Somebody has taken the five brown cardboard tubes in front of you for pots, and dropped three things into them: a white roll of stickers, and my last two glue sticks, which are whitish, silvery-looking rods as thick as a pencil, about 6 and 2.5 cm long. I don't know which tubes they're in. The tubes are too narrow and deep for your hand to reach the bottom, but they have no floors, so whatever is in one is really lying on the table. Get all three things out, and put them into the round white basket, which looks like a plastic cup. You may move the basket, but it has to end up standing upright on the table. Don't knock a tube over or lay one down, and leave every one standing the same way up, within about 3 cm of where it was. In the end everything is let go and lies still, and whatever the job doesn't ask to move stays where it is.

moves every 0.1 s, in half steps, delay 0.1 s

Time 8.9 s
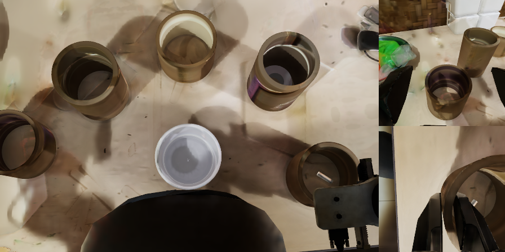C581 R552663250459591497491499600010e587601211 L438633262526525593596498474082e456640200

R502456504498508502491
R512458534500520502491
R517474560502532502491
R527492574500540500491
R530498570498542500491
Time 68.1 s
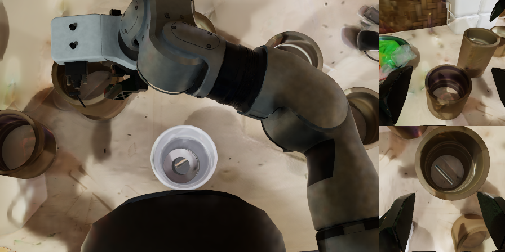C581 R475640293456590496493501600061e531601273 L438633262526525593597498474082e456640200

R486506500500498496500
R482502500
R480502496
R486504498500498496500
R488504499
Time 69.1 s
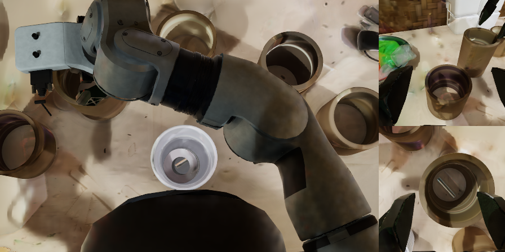C581 R468640292459591496491501600061e522599270 L438633262526525593597498474082e456640200

hold
hold
hold
hold
hold
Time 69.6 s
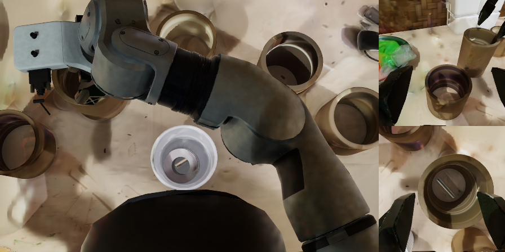C581 R468641292459591496491501600061e521599270 L438633262526525593597498474082e456640200

hold
R492508479499500508477
R483516460500500518477
R484510464498500516487
R487512472498500514500
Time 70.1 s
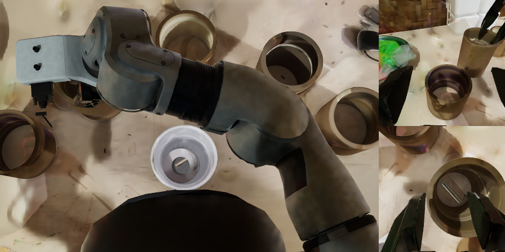C581 R466643287454589495490500599039e523604270 L438633262526525593597498474082e456640200

R490522479499500510500
R491528477497500510500
R492524485497500508500
R495522491
R497520496
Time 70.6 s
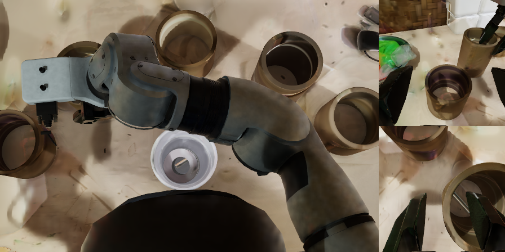C581 R465648284449586495490501600039e525610269 L438633262526525593597498474082e456640200

R498516498
R500518498
R500518498
R498518498
R498516496
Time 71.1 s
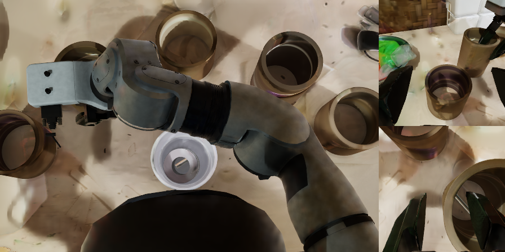C581 R465652284449586495490500600039e525612268 L438633262526525593597498474082e456640200

R498510496
R498506496
R498504496
R498502496
R500502496
R500502496
hold
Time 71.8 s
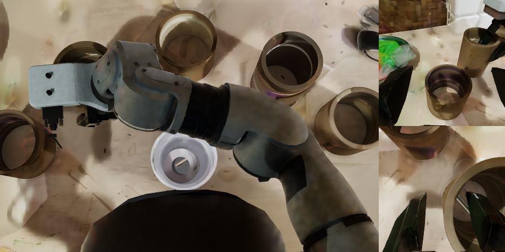C581 R465653284449586494490500599039e525613268 L438633262526525593597498474082e456640200

hold
hold
R500500500500500500462
R500500500500500500462
R500500500500500500477
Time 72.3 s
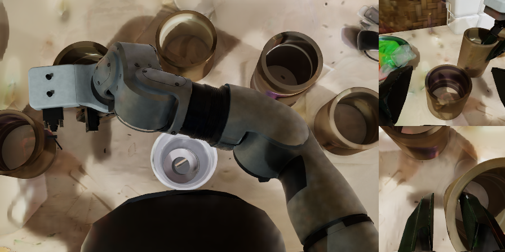C581 R465653285448586496491499600012e526613268 L438633262526525593597498474082e456640200

R500502496498500500488
R500502496498500500489
R500500496498500500489
R498502496
R500502498
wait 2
R504494486494498499490
R505488474488496497490
R509488461488488499490
R511494457494482499490
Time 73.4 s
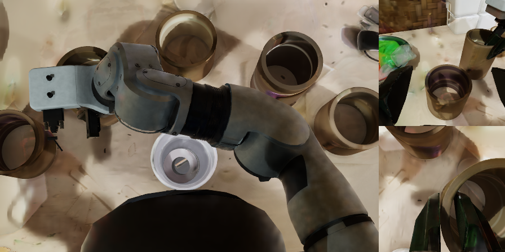C581 R466652281450586491489504599012e526613268 L438633262526525593597498474082e456640200

R511496455498480502490
R512498453500480502490
R512500453500480502490
R510500453500482502490
R510500451500482500490
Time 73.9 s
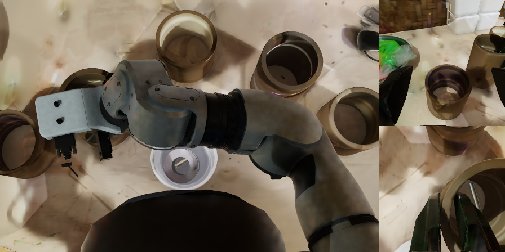C581 R469652273450585484476504597012e530615268 L438633262526525593597498474082e456640200

R512500451498484500490
R512500451498484500490
R512500451498484502490
R514500451498484502490
R514500451498484500490
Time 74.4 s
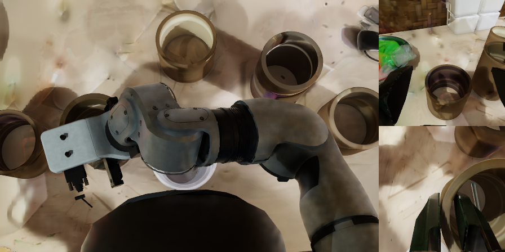C581 R472652264452585479465504594012e532617268 L438633262526525593597498474082e456640200

R514500451498484500490
R514502451498484500490
R514502451498484500490
R514502451498484500490
R514502453498484500490
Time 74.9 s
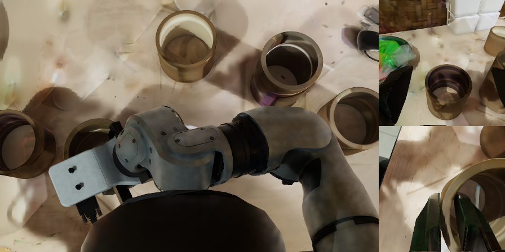C581 R474652255454585474456503590012e533618268 L438633262526525593597498474082e456640200

R514502453498484500490
R506480483502490500490
R501456512508494501490
R490458547510498503490
R484472565507500507490
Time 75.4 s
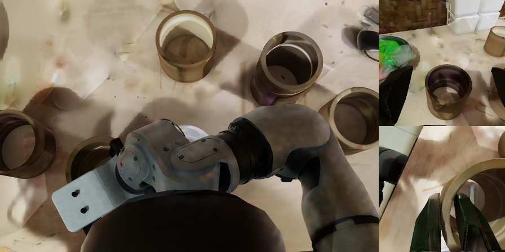C581 R476647252457586473449502586012e533615269 L438633262526525593597498474082e456640200

R483488573
R479490574e510464515
R479492576e503464512
R481494576
R481494574
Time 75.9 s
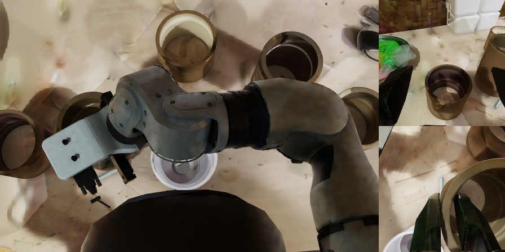C581 R473646267457586472449502586012e534609272 L438633262526525593597498474082e456640200

R485494579
R487494557506502503490
R488496551506500503490
R488496549506500503490
R489496555508500503490
